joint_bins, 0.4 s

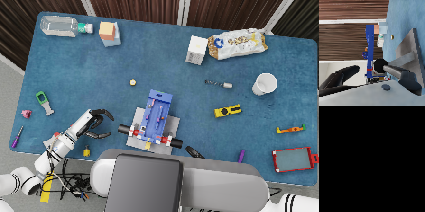R joints 41 -64 18 -129 -153 -25 -128, 278 -106 120, 72 69 0, -1 1 -100, 41, tips -10 69 130, -9 131 136, -15 88 81, -33 87 76, -52 92 73. L joints -22 -90 3 -72 100 73 -65, 318 162 121, -5 -100 -6, 100 -4 -6, 40, tips -7 67 138, -6 129 146, 6 89 89, 23 90 84, 42 97 82. Camera 197 -20 1105, 21 3 -98, 13 -99 0

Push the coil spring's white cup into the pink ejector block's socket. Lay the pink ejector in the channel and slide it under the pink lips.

153 182 98 139 154 194 120 116 128 128 128 128 128 128 128 128 128 128 128 128 128 128 128 143 156 124 81 99 112 167 118 128 128 128 128 128 128 128 128 128 128 128 128 128 128 128
